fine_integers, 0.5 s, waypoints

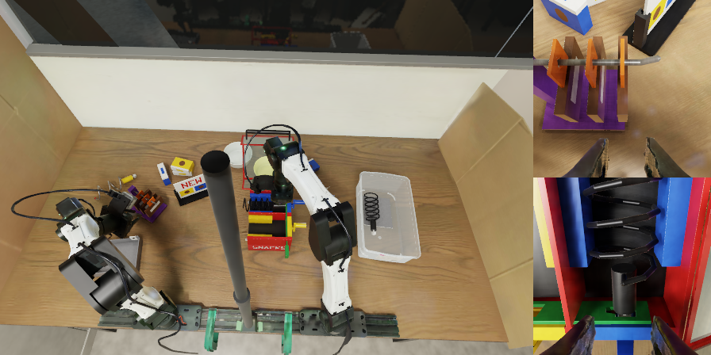R 361 -81 141, -1 2 -100, 100 -1 -1, 35. L 287 393 123, 63 -33 -71, -46 -89 0, 24. Camera -112 -36 1008, 54 0 -84, 3 -100 2
36132,-8134,14150,-22147,-21944,-171,3548,28711,39342,12289,26658,-6568,11036,2374

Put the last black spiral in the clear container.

36256,-8572,12912,-22033,-22403,46,3520,28704,39332,12276,26655,-6563,11026,2416
